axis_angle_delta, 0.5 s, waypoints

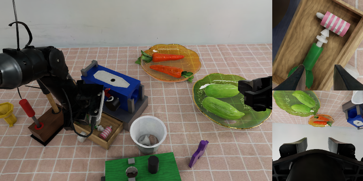R 277 -205 270, 84 13 -53, -15 99 0, 51. L 353 173 80, 11 -15 -98, -99 6 -12, 29. Camera 13 19 529, 70 1 -71, -1 -100 -3

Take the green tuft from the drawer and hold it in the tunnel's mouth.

right position: 0.0 0.0 0.0; rotation: 0.39 -0.16 0.91 0.1; gripper: 5.2
left position: 0.9 -0.8 -0.4; rotation: 0.13 0.04 -0.99 18.4; gripper: 2.9
